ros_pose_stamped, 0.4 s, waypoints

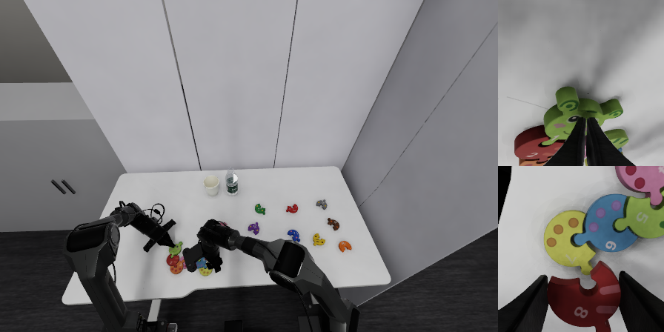R 226 105 53, -2 12 -99, 92 40 3, 51. L 303 268 27, -19 -51 -84, 67 -69 27, 0. Camera -81 -15 880, 69 -4 -72, -5 -100 1
right_pose: {position: {x: 0.2263, y: 0.1048, z: 0.0526}, orientation: {x: -0.545, y: -0.836, z: -0.044, w: 0.041}}
right_gripper: {position: 0.0509}
left_pose: {position: {x: 0.3030, y: 0.2684, z: 0.0265}, orientation: {x: 0.901, y: 0.329, z: -0.183, w: 0.216}}
left_gripper: {position: 0.0000}

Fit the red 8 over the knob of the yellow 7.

right_pose: {position: {x: 0.2263, y: 0.1048, z: 0.0446}, orientation: {x: -0.547, y: -0.835, z: -0.044, w: 0.047}}
right_gripper: {position: 0.0403}
left_pose: {position: {x: 0.3009, y: 0.2696, z: 0.0225}, orientation: {x: 0.903, y: 0.329, z: -0.179, w: 0.211}}
